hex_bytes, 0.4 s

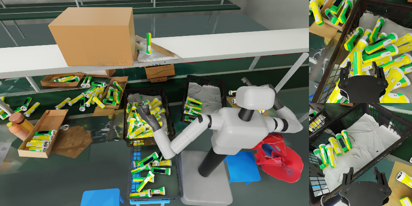R 722 968 981, -57 66 48, 74 17 65, 58. L -146 1016 833, -35 72 61, 90 8 42, 63. Camera 1195, 1 74 67, 100 -1 0

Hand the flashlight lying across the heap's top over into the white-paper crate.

8487AE87384E7C87FC3397D27A58168577CF7B625B
